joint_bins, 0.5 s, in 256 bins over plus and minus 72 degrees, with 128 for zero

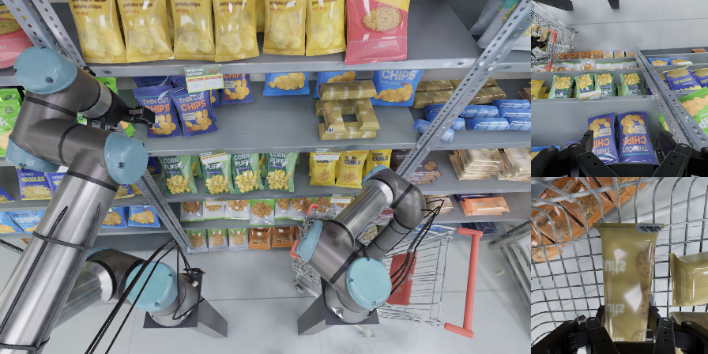R joints 44 17 89 -174 -86 164, 319 -382 -715, -21 30 -93, -52 -84 -16, 59. L joints 72 -127 113 -102 -83 -15, 366 331 309, 45 -2 -89, 2 100 -1, 88. Camera -160 -4 877, 53 -1 -85, -2 -100 1

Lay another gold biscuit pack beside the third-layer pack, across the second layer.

128 129 127 128 128 128 171 128 128 128 128 128 128 255
